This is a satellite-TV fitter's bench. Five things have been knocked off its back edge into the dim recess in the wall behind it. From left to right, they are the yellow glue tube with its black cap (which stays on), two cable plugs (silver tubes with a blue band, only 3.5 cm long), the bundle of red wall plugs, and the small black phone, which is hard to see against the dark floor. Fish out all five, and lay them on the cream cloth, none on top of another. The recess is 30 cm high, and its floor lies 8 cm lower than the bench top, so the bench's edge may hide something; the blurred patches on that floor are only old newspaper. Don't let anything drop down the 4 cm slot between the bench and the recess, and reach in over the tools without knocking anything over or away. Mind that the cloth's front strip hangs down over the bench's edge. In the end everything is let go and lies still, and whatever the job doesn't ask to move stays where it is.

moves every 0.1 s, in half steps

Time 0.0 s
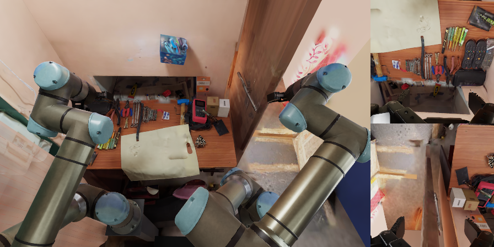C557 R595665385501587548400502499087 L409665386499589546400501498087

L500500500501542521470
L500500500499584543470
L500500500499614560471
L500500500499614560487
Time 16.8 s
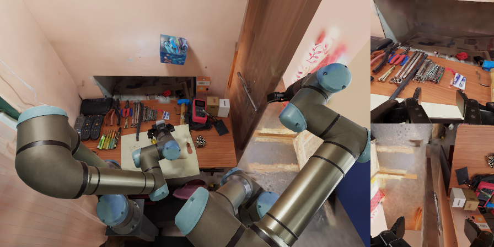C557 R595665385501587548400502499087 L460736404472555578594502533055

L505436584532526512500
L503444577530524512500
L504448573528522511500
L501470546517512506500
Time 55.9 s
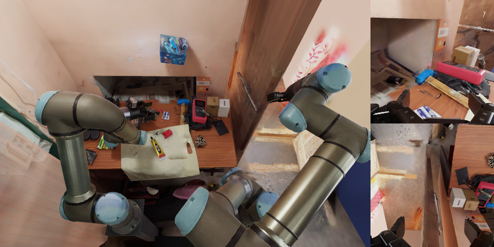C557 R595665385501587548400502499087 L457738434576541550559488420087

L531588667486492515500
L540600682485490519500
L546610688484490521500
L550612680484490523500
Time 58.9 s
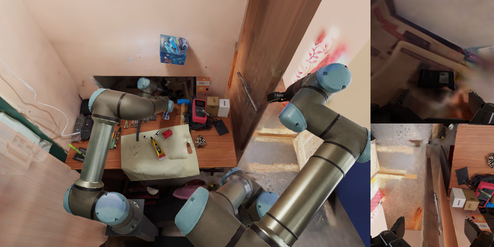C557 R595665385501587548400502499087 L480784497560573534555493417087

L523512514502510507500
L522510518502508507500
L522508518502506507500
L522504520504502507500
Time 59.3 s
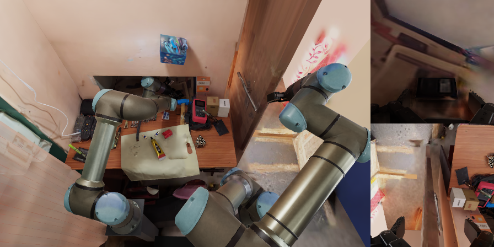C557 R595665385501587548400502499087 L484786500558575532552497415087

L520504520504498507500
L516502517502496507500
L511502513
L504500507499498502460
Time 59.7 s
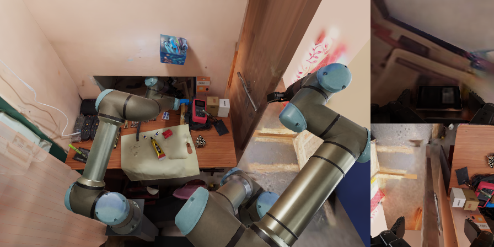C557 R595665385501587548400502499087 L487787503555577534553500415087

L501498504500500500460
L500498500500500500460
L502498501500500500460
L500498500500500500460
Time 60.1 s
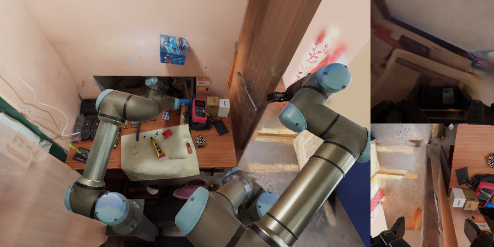C557 R595665385501587548400502499087 L487787503554577534553500415064

L500498500500500500460
L500498500500500500460
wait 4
L496494499499504496490
L492492498498508491490
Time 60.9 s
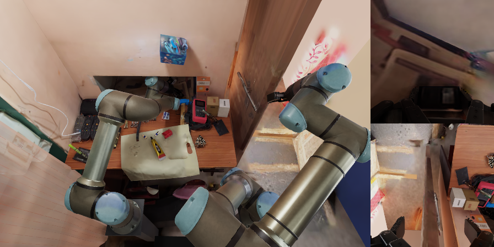C557 R595665385501587548400502499087 L487786503556576533552499415064

L480480491495516480490
L471476484492522473490
L462462470492526467490
L461456461493526465490
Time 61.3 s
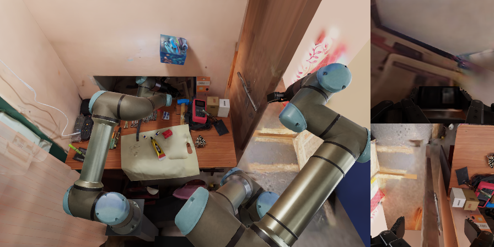C557 R595665385501587548400502499087 L482781499572566521539487409064

L456440437494518466490
L454424424498510467490
L460416409508500471490
L464418408513494474490
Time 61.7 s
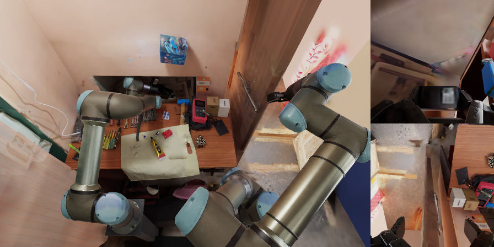C557 R595665385501587548400502499087 L474768485585550517530481407064

L474422402517486482490
L476422403518480486490
L482422402523476491490
L484424401524474494490
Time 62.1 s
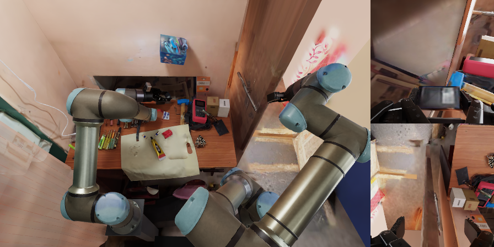C557 R595665385501587548400502499087 L470754467585540534541490409064

L489430406525474498490
L489436415523474500490
L495462449514484502490
L497484479506492500490
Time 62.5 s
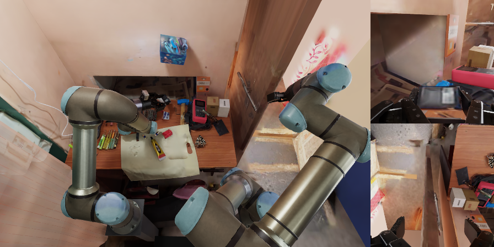C557 R595665385501587548400502499087 L469744454580535549552501415064

hold
hold
hold
hold
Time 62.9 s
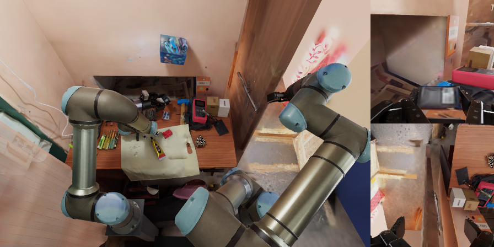C557 R595665385501587548400502499087 L469744454580534550553501415064

hold
hold
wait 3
L509500490497502503490
L534500457493506511490
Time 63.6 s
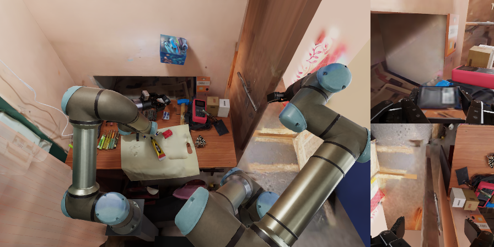C557 R595665385501587548400502499087 L470744453579536549552500415064

L561502408487512519490
L579506355484518529490
L573518312480522536490
L555532281481528543490
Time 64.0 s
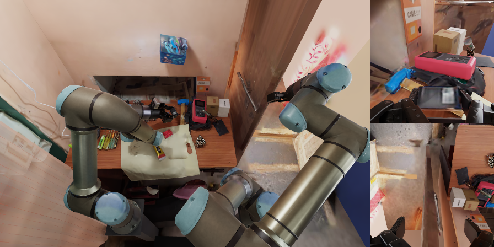C557 R595665385501587548400502499087 L482747426576555535542500409064

L524544271483530543490
L499548283487530542490
L480544321491526535490
L479530383494518523490
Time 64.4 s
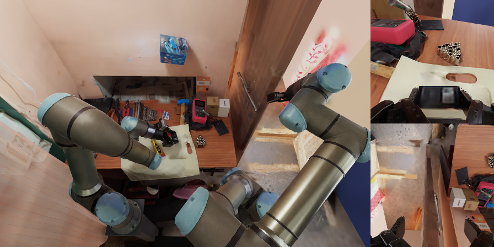C557 R595665385501587548400502499087 L482755389564575517526500403064

L487514447497508510490
L497502487
hold
hold
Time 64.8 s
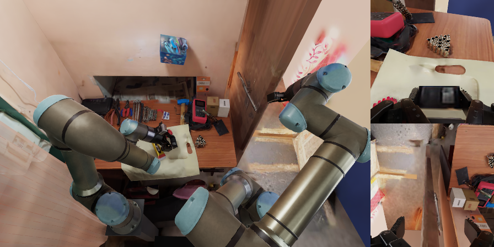C557 R595665385501587548400502499087 L481756385563576515524500403064

hold
L498508499
L498518499
L498524499
L500526500
L500524500
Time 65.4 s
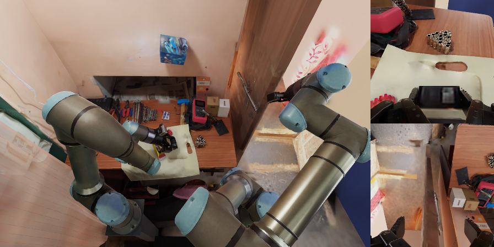C557 R595665385501587548400502499087 L481760385563576516524500403064

L500526500
L498524499
L499526498
L499520498
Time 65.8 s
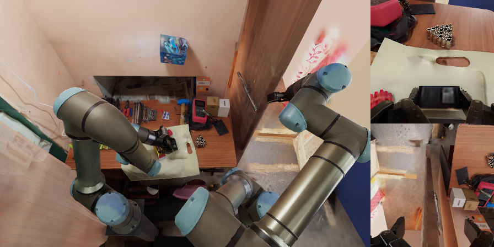C557 R595665385501587548400502499087 L481764385563576516524500403064

L500516500
L500506500500500500521
L500502500500500500521
L500500500500500500521
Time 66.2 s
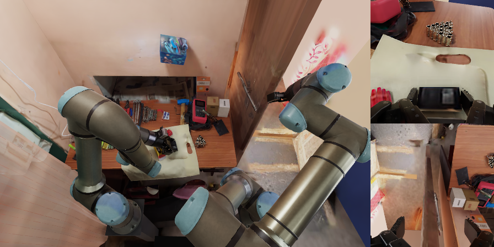C557 R595665385501587548400502499087 L481766385562577515524500403074

L500500500500500500517
hold
hold
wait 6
L491474502
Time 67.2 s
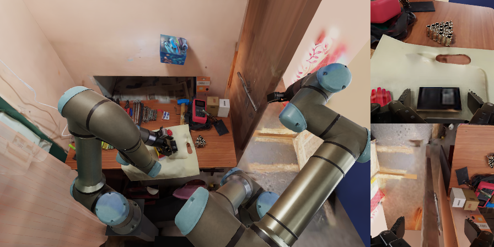C557 R595665385501587548400502499087 L481766385562577515524500403085

L482448506
L457416514500498500500
L439406521500496500500
L421402527501494498500
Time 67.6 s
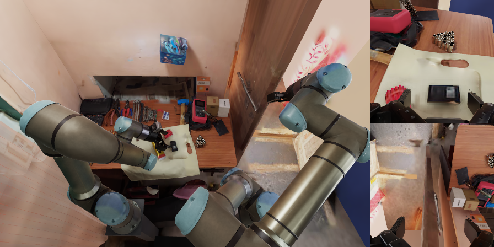C557 R595665385501587548400502499087 L473752388562577516525500403085

L418406528501494498500
L414412529501494498500
L411412531
L407416532502496501500
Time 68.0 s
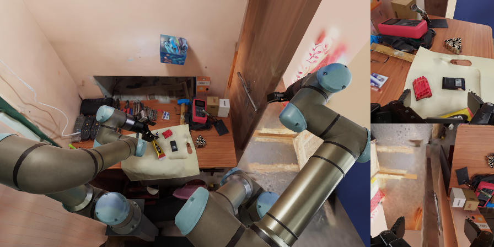C557 R595665385501587548400502499087 L457736393562576518528500404085

L407416532502494501500
L407418532502494501500
L405418531500494500500
L403420531
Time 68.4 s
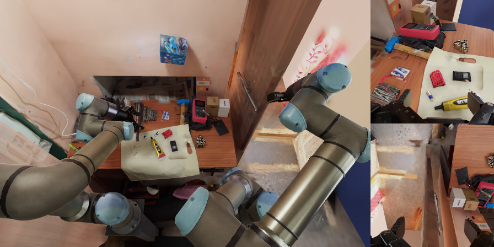C557 R595665385501587548400502499087 L440721399561577520532500405085

L403422531500494500500
L411428531
L418434528501494498500
L450460516
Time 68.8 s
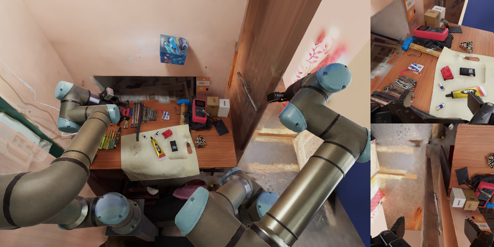C557 R595665385501587548400502499087 L425709404560576522535500406085

L478484507
hold
hold
hold
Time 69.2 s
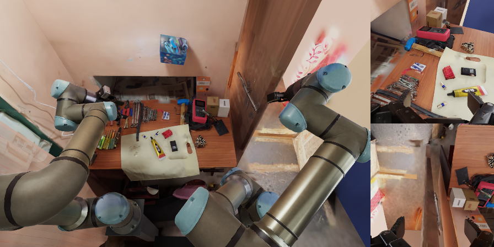C557 R595665385501587548400502499087 L423708404561576523535500406084

hold
hold
hold
hold
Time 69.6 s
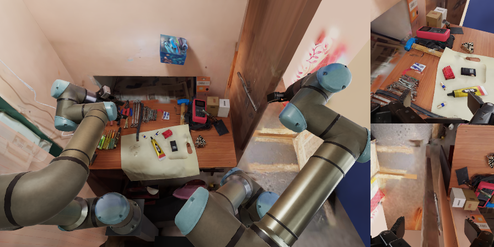C557 R595665385501587548400502499087 L423708404561576523535500406084

hold
hold
hold
hold
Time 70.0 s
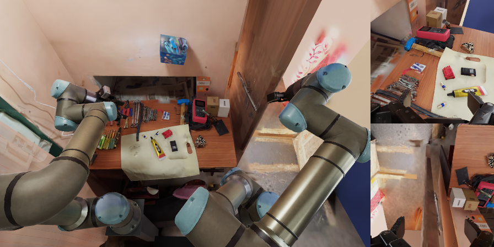C557 R595665385501587548400502499087 L423708404561576523535500406084

done
